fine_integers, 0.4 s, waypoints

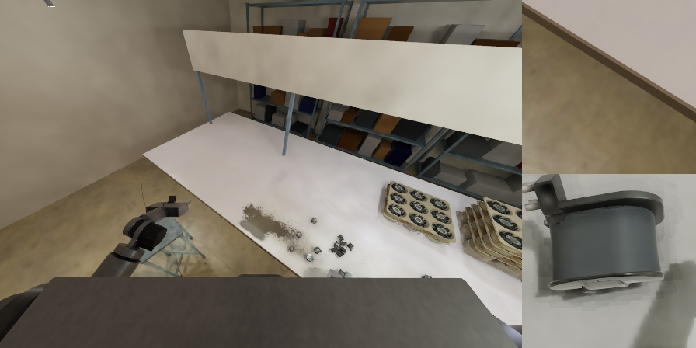R 218 -417 22, 49 -37 -79, -59 -80 0, 56. L 509 421 246, 75 -1 -66, -1 -100 1, 78. Base. Camera 80 -1 918, 69 0 -72, 0 -100 1
21792,-41710,2189,26508,-8710,9115,5572,50878,42124,24564,28491,-149,12994,7797,0,0,0

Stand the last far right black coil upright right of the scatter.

22445,-42505,2475,29129,-9444,2751,5562,50861,42143,24567,28475,-160,13013,7671,1,-1,-1
